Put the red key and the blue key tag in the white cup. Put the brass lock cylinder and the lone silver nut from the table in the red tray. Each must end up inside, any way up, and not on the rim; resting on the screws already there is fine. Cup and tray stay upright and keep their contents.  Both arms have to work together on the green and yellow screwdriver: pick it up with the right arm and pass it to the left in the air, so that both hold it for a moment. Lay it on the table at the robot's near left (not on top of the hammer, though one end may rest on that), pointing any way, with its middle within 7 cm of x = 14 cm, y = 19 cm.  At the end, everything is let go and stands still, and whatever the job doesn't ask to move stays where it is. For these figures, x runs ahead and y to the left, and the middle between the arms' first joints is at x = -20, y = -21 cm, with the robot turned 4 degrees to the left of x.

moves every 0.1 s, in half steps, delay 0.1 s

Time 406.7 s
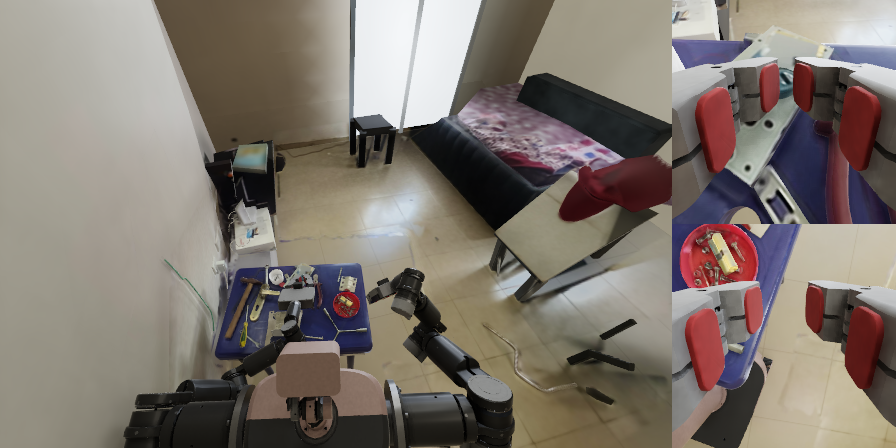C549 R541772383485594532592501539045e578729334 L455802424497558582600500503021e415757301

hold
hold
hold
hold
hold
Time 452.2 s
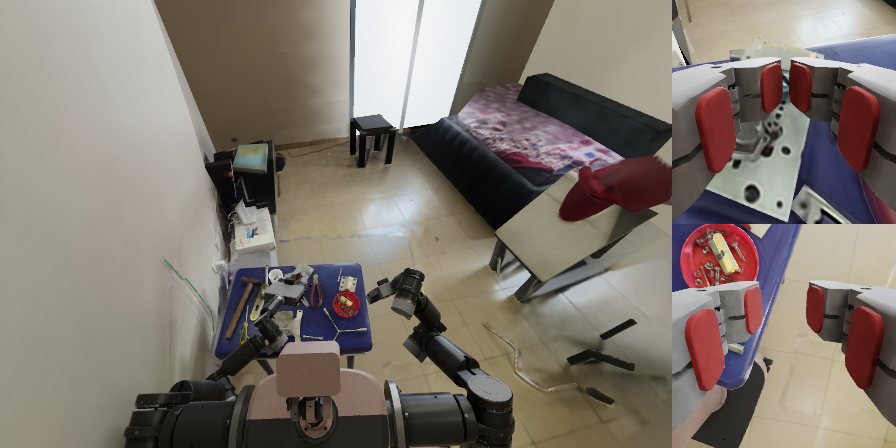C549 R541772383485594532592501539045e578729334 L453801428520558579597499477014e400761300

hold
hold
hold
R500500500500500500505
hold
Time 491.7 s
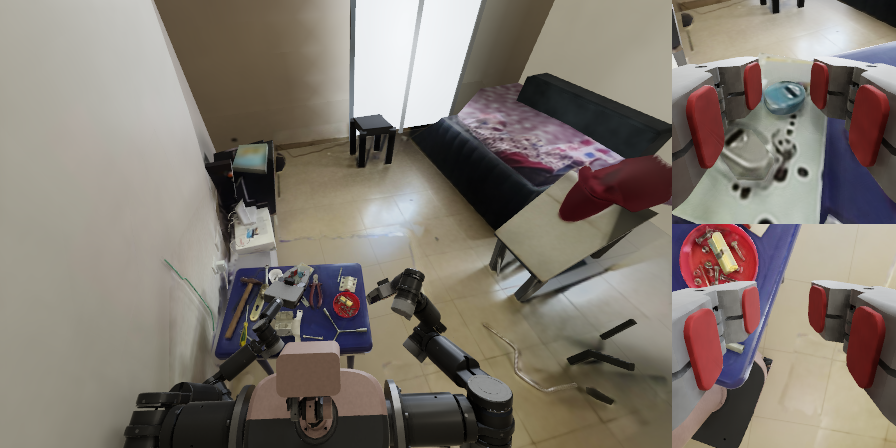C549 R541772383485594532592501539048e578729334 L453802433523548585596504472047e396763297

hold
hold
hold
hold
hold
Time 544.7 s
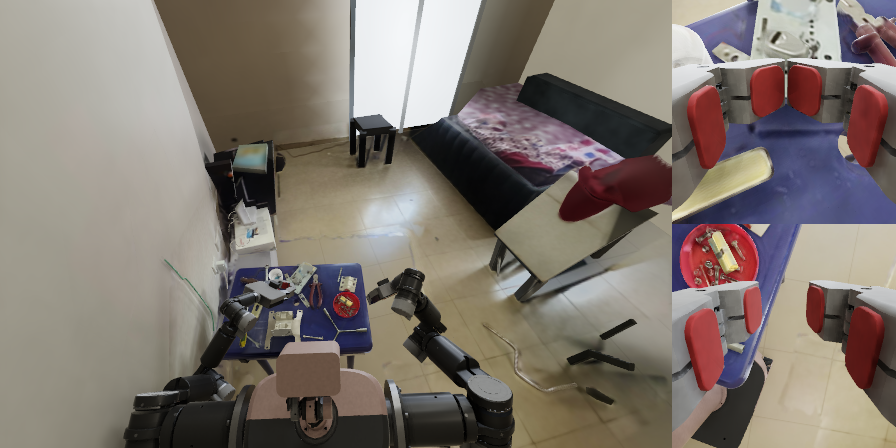C549 R541772383485594532592501539046e578729334 L440805416535572560586500450003e388759304

hold
L500500500500500500506
R500500500500500500505
L500500500500500500506
hold
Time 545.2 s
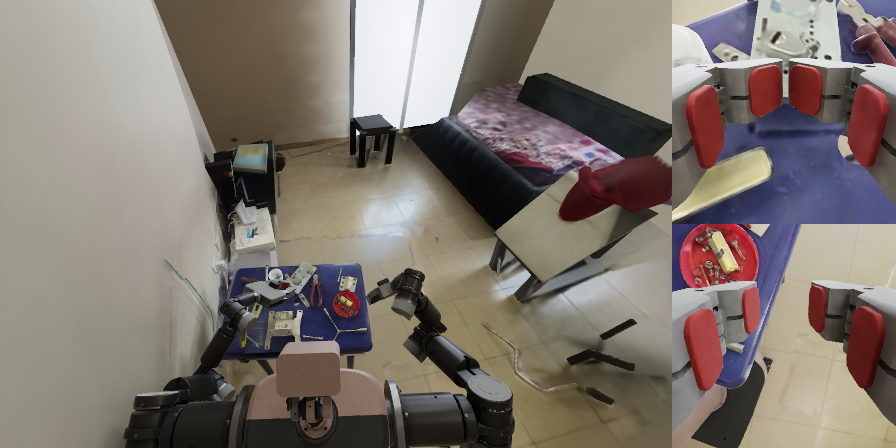C549 R541772383485594532592501539042e578729334 L440805416535572560586500450003e388759304

L500500500500500500506
L500500500500500500505
L500500500500500500506
L500500500500500500505
R500502500500500500505 L500500500500500500506
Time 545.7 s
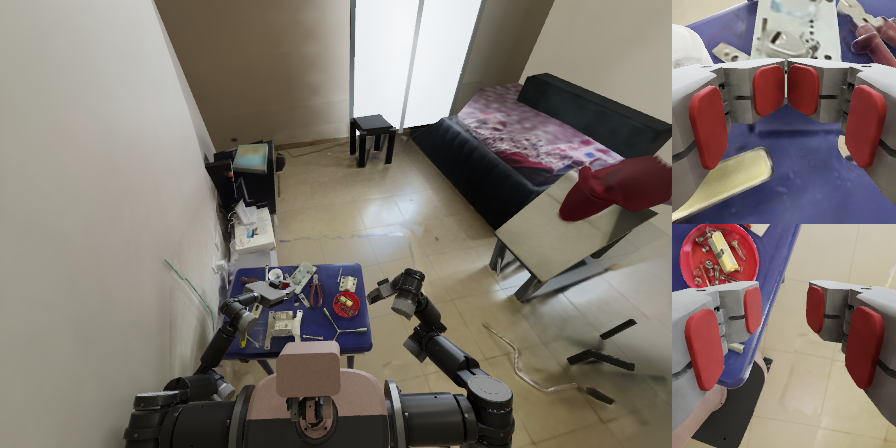C549 R541772383485594532592501539048e578729334 L440805416535572560586500450000e388759304

L500500500500500500506
L500500500500500500506
L500500500500500500506
L500500500500500500505
L500500500500500500506
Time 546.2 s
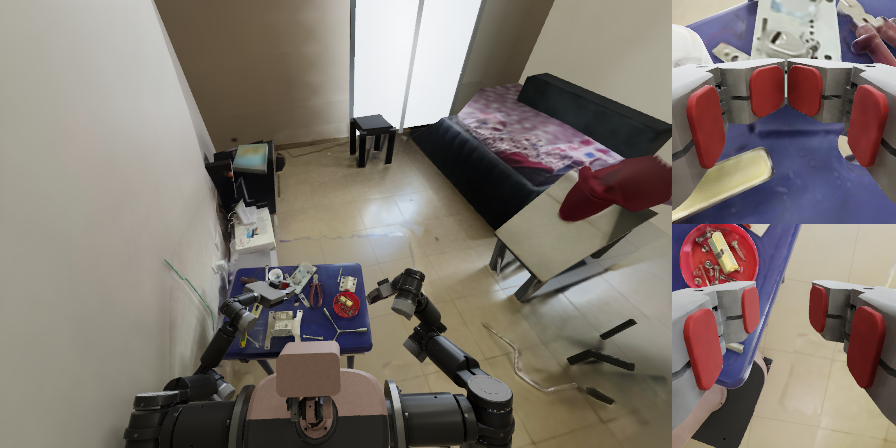C549 R541772383485594532592501539044e578729334 L440805416535572560586500450004e388759304

L500500500500500500505
L500500500500500500506
hold
L500500500500500500506
R500500500499500498505
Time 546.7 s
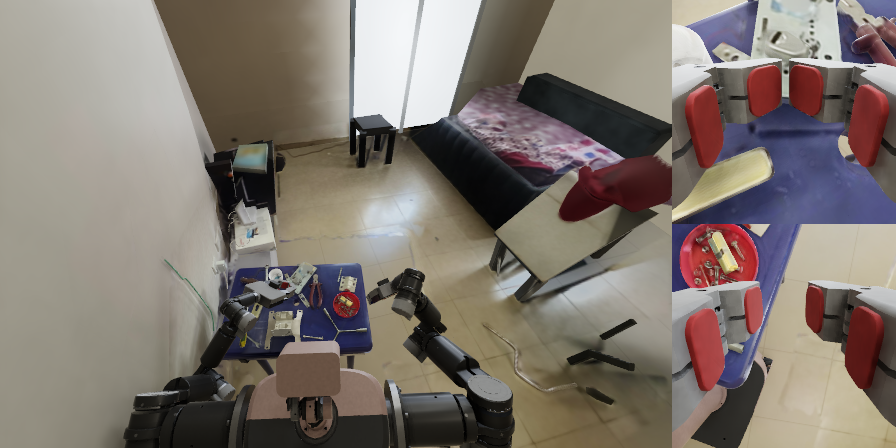C549 R541772383485594532592501539046e578729334 L440805416535572560586500450004e388759304

L500500500500500500506
L500500500500500500505
L500500500500500500506
hold
L500500500500500500506
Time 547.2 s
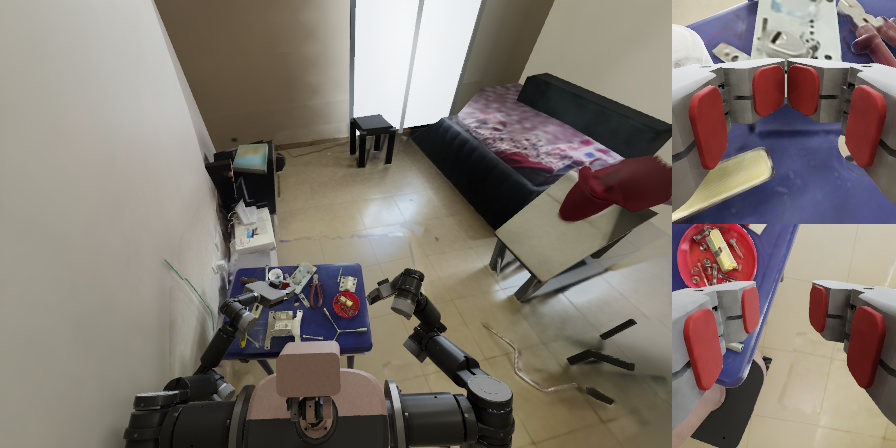C549 R541773383486594531592501539044e578729334 L440805416535572560586500450003e388759304

L500500500500500500505
L500500500500500500506
L500500500500500500506
L500500500500500500506
R500500500500500500505 L500502500500500500506
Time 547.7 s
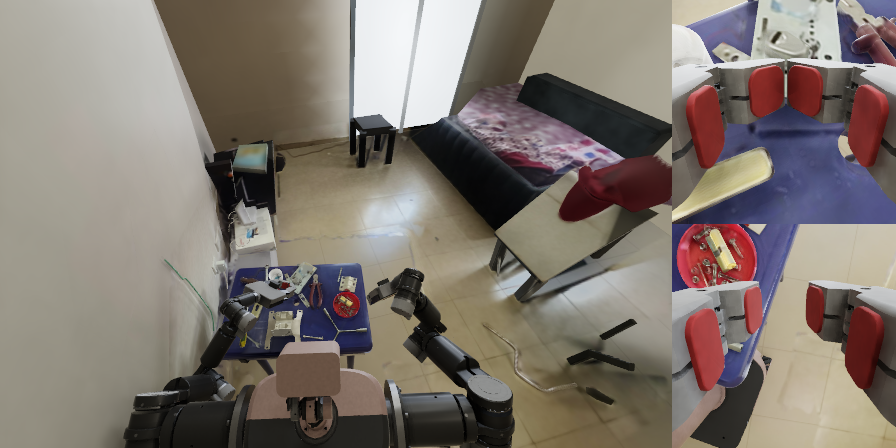C549 R541773383486594531592501539046e578729334 L440805416535572560586500450003e388759304

L500496500500500500506
L500490500500500500506
R500500500500500500506 L500484500500500500505
L500478500500500500506
L501486502502500499505
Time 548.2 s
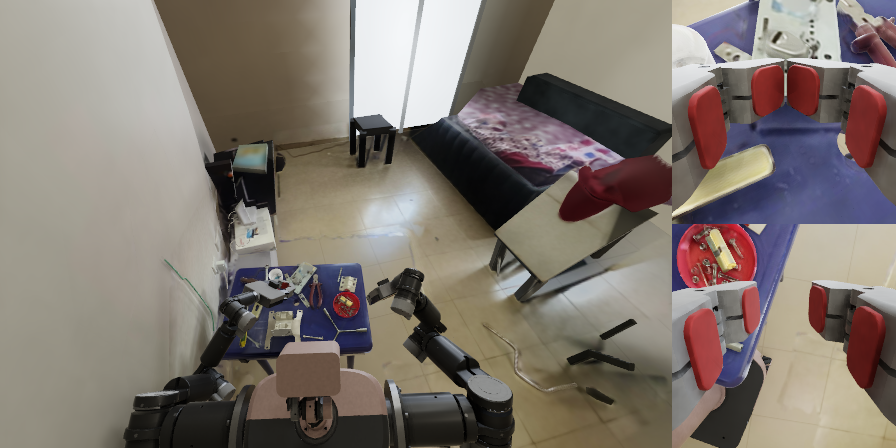C549 R541773383486594531592501539043e578729334 L440803415534573559586500450001e388758304

L501496502502500499506
L500500500500500500505
L500500500500500500506
hold
L500500500500500500506
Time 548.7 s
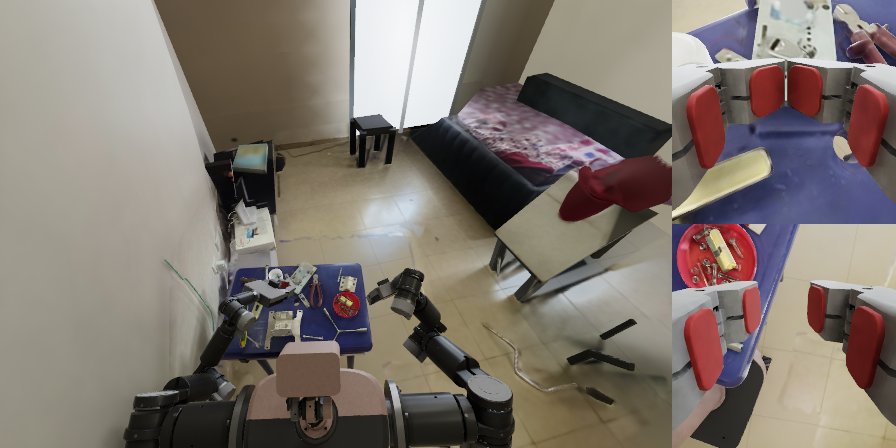C549 R541773383486594531592501539049e578729334 L440802415535572560586500450004e388758305

hold
L500500500500500500506
R500500500500500500505
L500500500500500500506
hold
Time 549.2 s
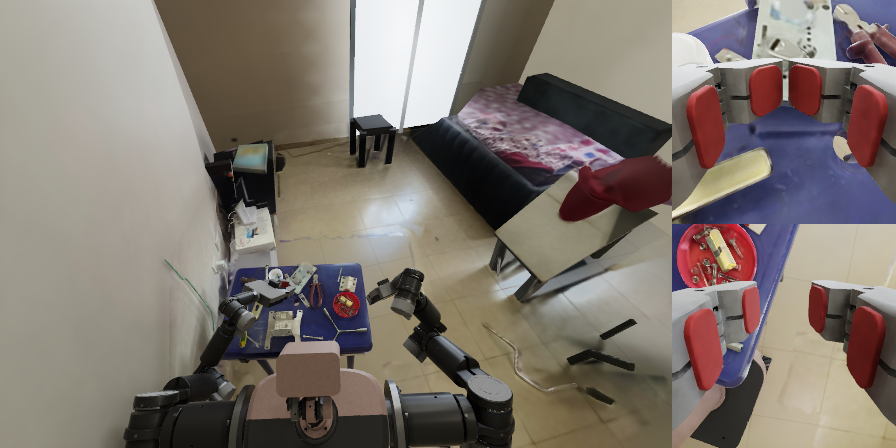C549 R541773383486594531592501539042e578729334 L440802415535572560586500450003e388758305

R500500500500500500505 L500500500500500500506
hold
L500500500500500500506
hold
L500500500500500500506
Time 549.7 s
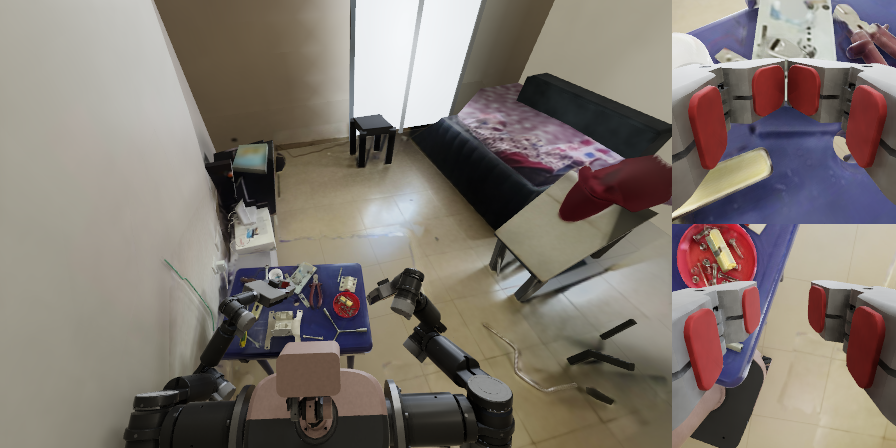C549 R541773383486594531592501539049e578729334 L440802415535572560586500450003e388758305

L500500500500500500505
L500500500500500500506
L500500500500500500505
L500500500500500500506
L500500500500500500506
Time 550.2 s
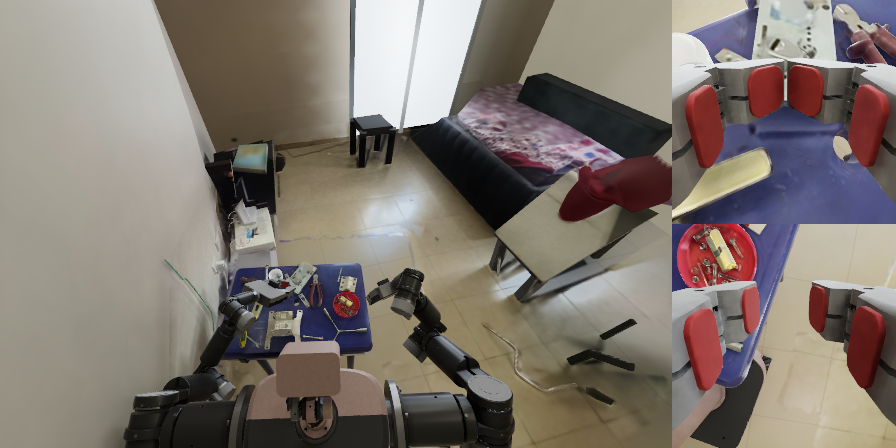C549 R541773383486594531592501539043e578729334 L440802415535572560586500450004e388758305

L500500500500500500506
L500500500500500500506
L500500500500500500505
L500500500500500500506
L500488500500500500540
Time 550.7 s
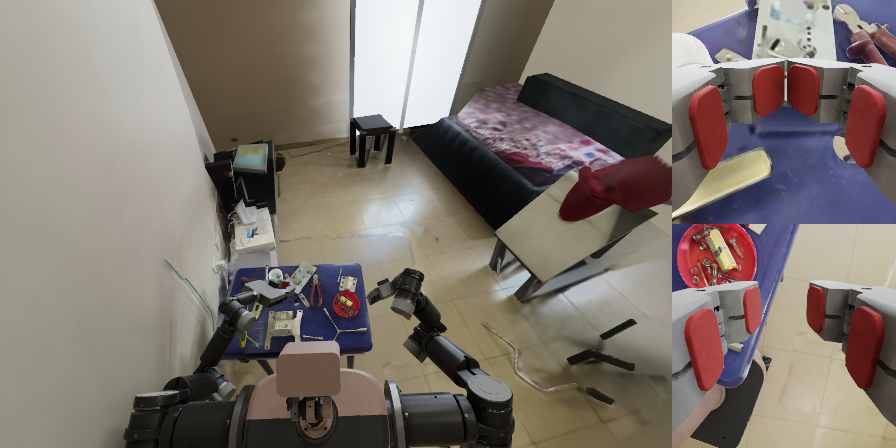C549 R541773383486594531592501539049e578729334 L440802415535572560586500450000e389757306

L500476500500500500540
L493464511492496502540
R500500500500500500505 L487456519483490507529
L489458526484490509513
L491468524485492507500
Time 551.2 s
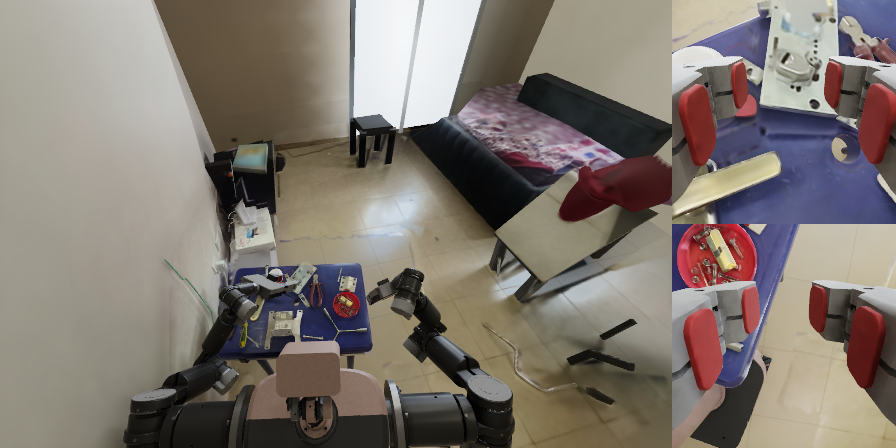C549 R541773383486594531592501539043e578729334 L438793418529579555589500454068e391750315

L493484512492496502505
L500492506
hold
L500500500500500500506
hold
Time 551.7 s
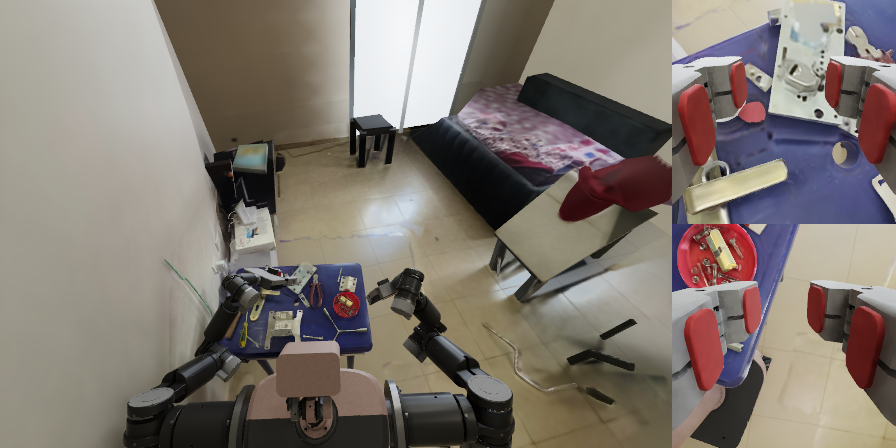C549 R541773383486594531592501539049e578729334 L437792420527581552590499456067e393743320

hold
hold
R500500500500500500505
hold
hold
